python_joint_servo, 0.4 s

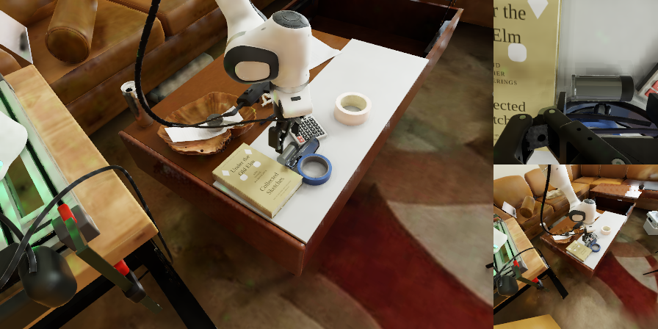R joints -2 74 -14 -91 39 160 33, 559 -197 70, -1 0 -100, 98 22 -1, 80. Camera 141 -592 699, 36 51 -78, 75 -65 -9
arm.servo_j([-0.043, 1.296, -0.245, -1.582, 0.681, 2.784, 0.568])
arm.gripper.move(0.080)

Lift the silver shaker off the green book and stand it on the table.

arm.servo_j([-0.043, 1.341, -0.245, -1.537, 0.681, 2.783, 0.582])
arm.gripper.move(0.081)
